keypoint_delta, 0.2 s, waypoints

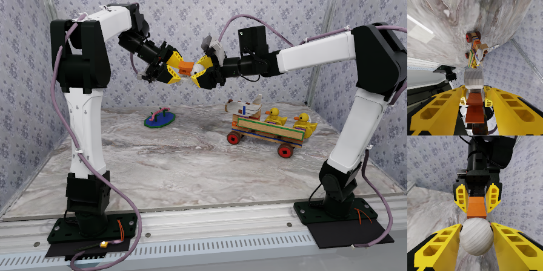R -19 216 768, -93 20 31, 21 -41 89, 47. L -79 225 789, 81 59 7, 23 -42 88, 47. Camera 510, 0 50 87, 100 0 0

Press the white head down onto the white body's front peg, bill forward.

R502500500509483538491518461 L479493501500502499501500498
